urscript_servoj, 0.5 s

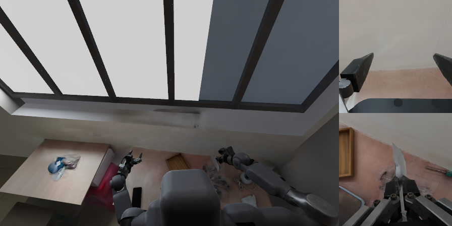R joints -33 3 -15 116 86 -41 8, 460 -324 210, 48 22 -85, 41 -91 0, 8. L joints 69 -79 -56 -106 -3 22 41, 541 336 224, 93 -26 -27, -27 -96 0, 88. Camera -78 39 1299, 71 1 -71, -3 -100 -3
servoj([-0.5803, 0.0441, -0.2646, 2.0171, 1.5062, -0.7241, 0.1336]) # right
rq_move(231) # right
servoj([1.1991, -1.3864, -0.9732, -1.8476, -0.0506, 0.3811, 0.7221]) # left
rq_move(0) # left

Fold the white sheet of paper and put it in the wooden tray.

servoj([0.2042, 0.2017, -1.0407, 2.0877, 1.7471, -0.7241, 0.4539]) # right
rq_move(255) # right
